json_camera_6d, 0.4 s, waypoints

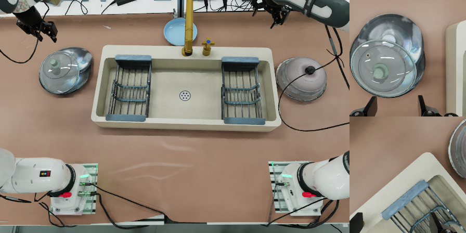R 371 -401 874, 2 27 96, 73 65 -20, 89. L -550 -334 896, -2 34 94, 100 9 -1, 59. Camera 1035, -2 -32 -95
{"right": {"position": [0.371, -0.401, 0.874], "rotation": [0.682, -0.708, 0.184, 0.731, 0.653, -0.199], "gripper": 0.089}, "left": {"position": [-0.550, -0.334, 0.896], "rotation": [0.090, -0.936, 0.340, 0.996, 0.091, -0.011], "gripper": 0.059}}

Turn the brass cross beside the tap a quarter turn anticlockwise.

{"right": {"position": [0.237, -0.394, 0.911], "rotation": [0.967, -0.240, 0.081, 0.253, 0.933, -0.257], "gripper": 0.089}, "left": {"position": [-0.628, -0.285, 0.964], "rotation": [0.036, -0.962, 0.270, 0.999, 0.025, -0.043], "gripper": 0.059}}
